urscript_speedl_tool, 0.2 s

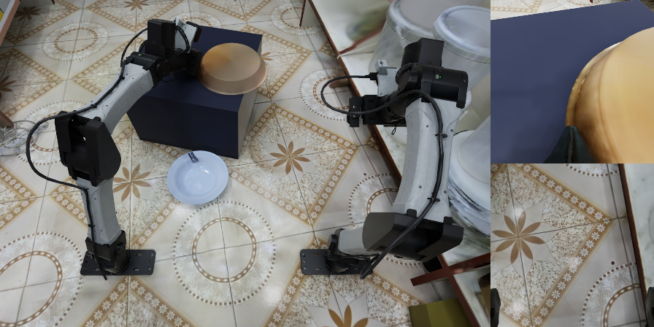R 313 519 457, -1 87 50, 100 0 1, 98. L -140 559 735, 41 48 78, 89 -1 -46, 0. Camera 829, 1 85 53, 100 -1 0

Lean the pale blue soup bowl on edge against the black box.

speedl(in_tool([0.000, 0.000, 0.000, 0.00, 0.00, 0.00]), a=5) # right
rq_move(0) # right
speedl(in_tool([0.002, 0.024, 0.004, 0.00, 0.00, 0.00]), a=5) # left
rq_move(255) # left
